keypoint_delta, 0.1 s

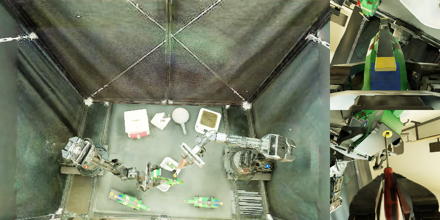R 82 994 153, -66 41 -64, 66 -11 -75, 13. L 1 1070 113, 99 10 -5, 0 43 90, 52. Camera 1244, 0 90 43, 100 0 0

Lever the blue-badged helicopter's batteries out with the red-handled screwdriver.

R502503500509499490492502509 L500500500500482463500518538
